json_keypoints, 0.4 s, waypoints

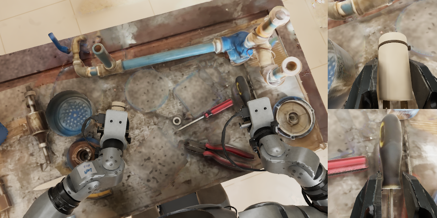R 234 -256 49, 75 -14 -65, -5 -99 16, 22. L 317 82 48, 78 -20 -59, -37 -91 -18, 33. Camera 160 3 761, 19 -6 -98, -30 -95 0
{"right": {"points": [145.0, -239.1, 126.7, 235.5, -235.6, 45.2, 233.4, -277.3, 52.1]}, "left": {"points": [224.2, 106.7, 119.0, 307.7, 58.3, 43.0, 327.3, 106.1, 52.4]}}

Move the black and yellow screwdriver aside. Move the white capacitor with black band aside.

{"right": {"points": [145.4, -239.0, 129.9, 235.8, -245.8, 50.6, 234.8, -265.5, 53.7]}, "left": {"points": [223.6, 108.1, 120.7, 313.4, 74.5, 47.9, 321.0, 92.9, 51.6]}}
